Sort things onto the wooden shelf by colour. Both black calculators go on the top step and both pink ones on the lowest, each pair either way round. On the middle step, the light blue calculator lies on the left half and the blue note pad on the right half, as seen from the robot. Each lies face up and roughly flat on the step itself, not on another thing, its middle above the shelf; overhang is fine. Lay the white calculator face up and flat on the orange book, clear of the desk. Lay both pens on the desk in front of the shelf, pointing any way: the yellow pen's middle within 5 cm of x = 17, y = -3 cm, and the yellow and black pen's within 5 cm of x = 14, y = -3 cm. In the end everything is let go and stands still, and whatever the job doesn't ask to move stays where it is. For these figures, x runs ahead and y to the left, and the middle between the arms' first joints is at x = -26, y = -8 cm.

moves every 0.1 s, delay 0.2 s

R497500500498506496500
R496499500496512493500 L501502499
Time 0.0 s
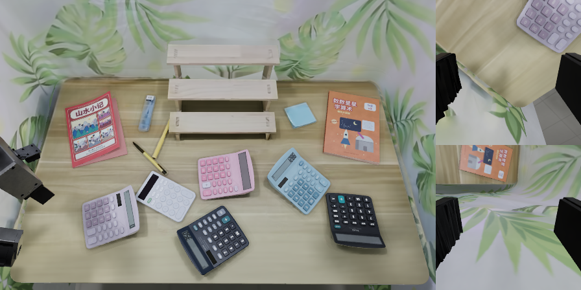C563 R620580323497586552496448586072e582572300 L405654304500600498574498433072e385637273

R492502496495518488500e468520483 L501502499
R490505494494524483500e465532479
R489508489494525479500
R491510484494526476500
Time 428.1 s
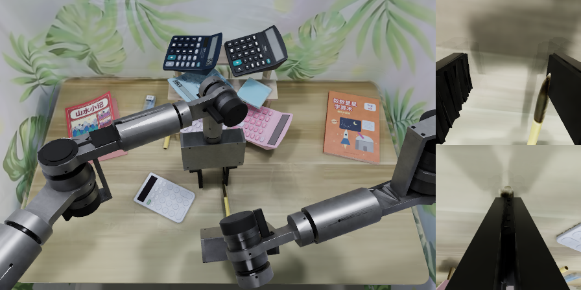C563 R508687290494591542401498489000e576606288 L497692319500597476599503511055e441608296

L502498500
hold
L501498499
L501498499
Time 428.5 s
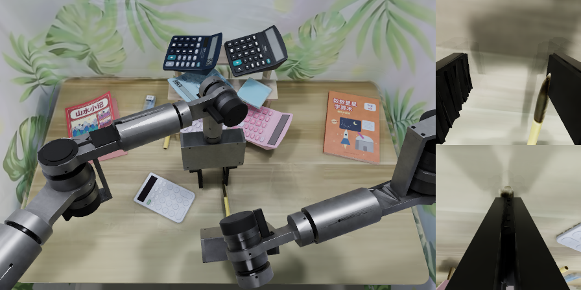C563 R508687290494591542401498489000e576606288 L497692319500597476599503511055e441608296

hold
L501499499
L502499499
L502498499
L501498499
L501498500
L501498500
L502498499
L502498499
L501498500
L501499499
L502499499
L502498500
L501498499
R501502499 L501498499
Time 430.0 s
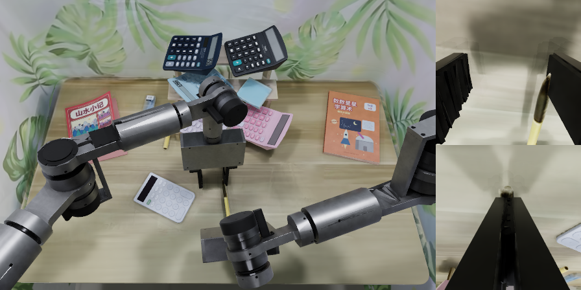C563 R508687290494591542401498489000e576606288 L497692319500597476599503511055e441608296

L501498500
L501498500
L502498499
L502499499
L502498499
L501498499
L501498500
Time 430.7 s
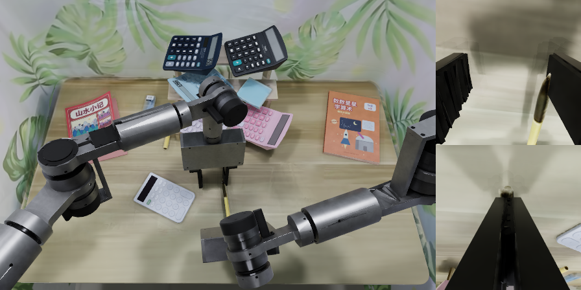C563 R508687290494591542401498489000e576606288 L497692319500597476599503511055e441608296

L502498499
L502498499
hold
L501498500
L501498500
L502498499
L501498499
L501498499
L502499499
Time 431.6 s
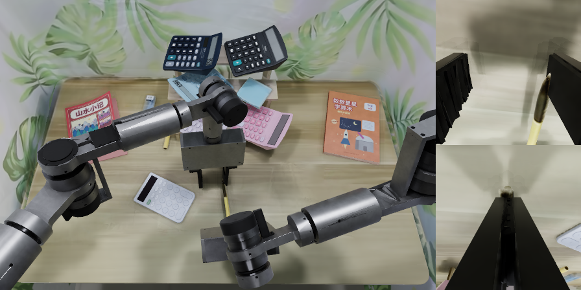C563 R508687290494591542401498489000e576606288 L497692319500597476599503511055e441608296

L502499499
L501498500
L501498500
L502498499
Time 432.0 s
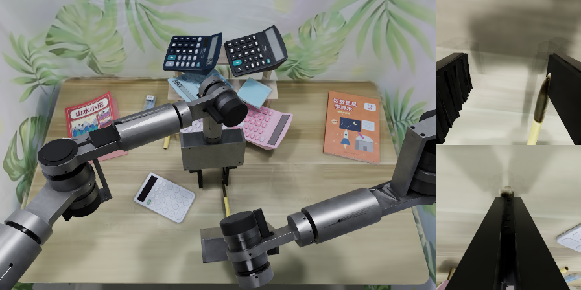C563 R508687290494591542401498489000e576607288 L497692319500597476599503511055e441608296

L501498499
L501498499
L502498499
L502498499
L501498499
hold
L502499500
L502499500
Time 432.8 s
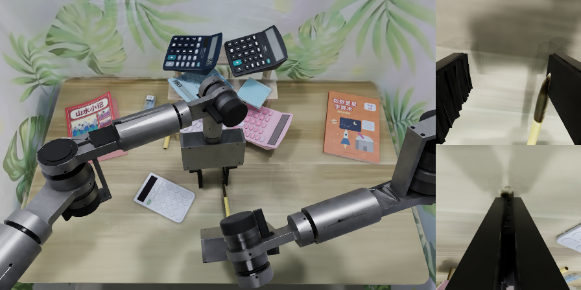C563 R508687290494591542401498489000e576607288 L497692319500597476599503511055e441608296

L501498499
L501498499
L501498499
L501498499
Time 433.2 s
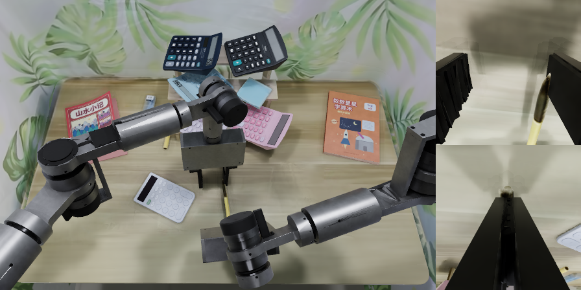C563 R508687290494591542401498489000e576607288 L497692319500597476599503511055e441608296

L502498499
L502498500
L501499500
L501499499
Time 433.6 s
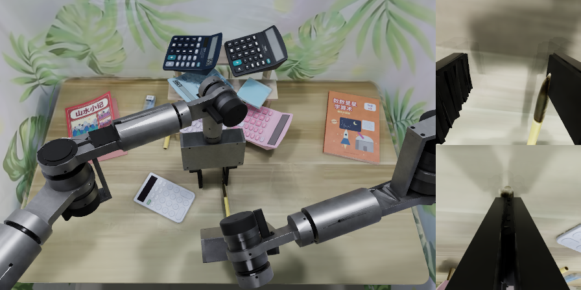C563 R508687290494591542401498489000e576607288 L497692319500597476599503511055e441608296

L502498499
L502498499
L501498499
hold
L501498500
L501499500
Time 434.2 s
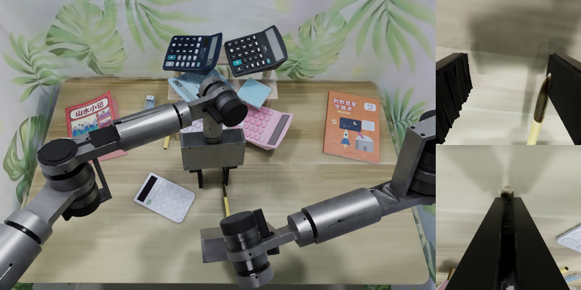C563 R508687290494591542401498489000e576607288 L497692319500597476599503511055e441608296

L502498499
L502498499
hold
L501498499
L501498499
L501498500
L501499500
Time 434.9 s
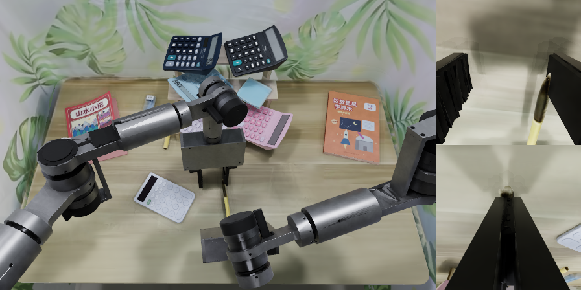C563 R508687290494591542401498489000e576607288 L497692319500597476599503511055e441608296

L502499499
L502498499
L501498499
L501498500
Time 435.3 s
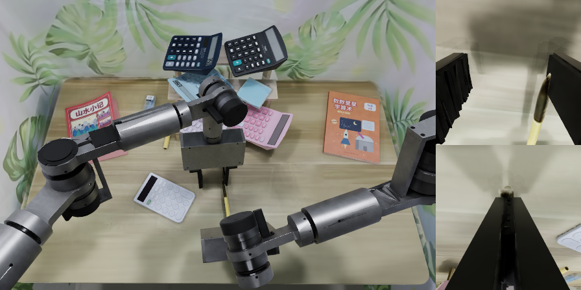C563 R508687290494591542401498489000e576607288 L497692319500597476599503511055e441608296

L501498500
L501498499
L502498499
L502499499
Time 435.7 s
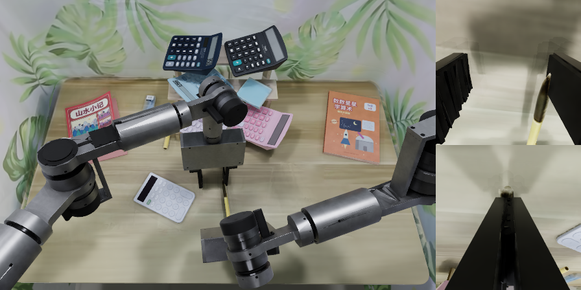C563 R508687290494591542401498489000e576607288 L497692319500597476599503511055e441608296

hold
L501498500
L501498500
L501498499
L501498499
L502499499
L502499500
L501498500
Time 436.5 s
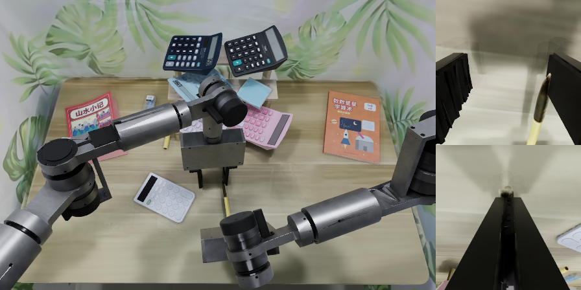C563 R508687290494591542401498489000e576607288 L497692319500597476599503511055e441608296

L501498499
L501498499
L501498499
L502498499499499499500
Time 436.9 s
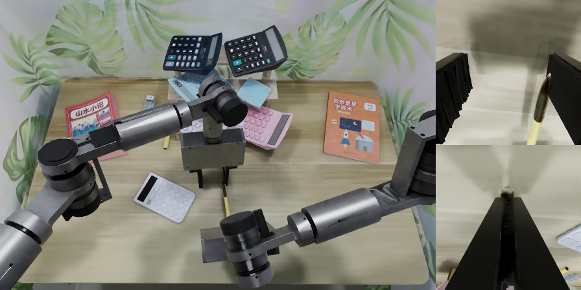C563 R508687290494591542401498489000e576607288 L497692319500597476599503511055e441608296

L503497498
L503496497499498500500
L504495497498497499500
L504495497498497499500
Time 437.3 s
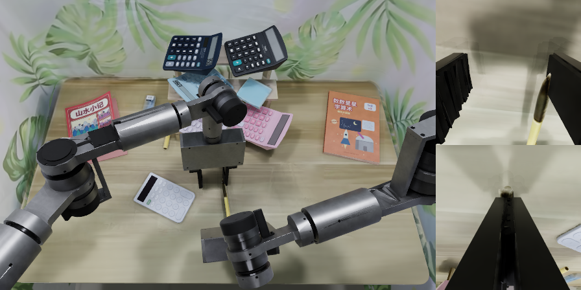C563 R508687290494591542401499489000e576607288 L497692319500597476599503512055e441608296

L504495496498497499500
L505495496498496499500
R500502499 L505494496498496499500
R500502499 L506493495498496499500
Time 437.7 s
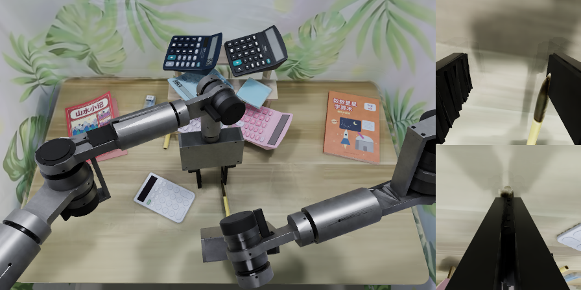C563 R508686290494590542401499489000e576606288 L496692319500597475599504515055e440608296

R501502500 L507491495498496499500
R501502499 L507490495498495499500
R500502499 L508489494497495499500
R500502499 L509490493497495499500
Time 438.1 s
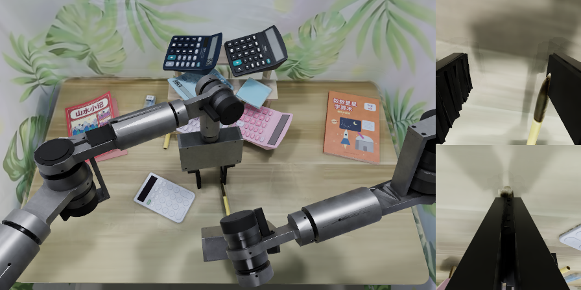C563 R509687290495590542401499489000e576606288 L496692319500597475598504518055e440608296

R500502499 L510490492497495498500
R500502499 L510490490497494498500
R500502499 L511490490497493498500
R500502499 L511491489496494498500
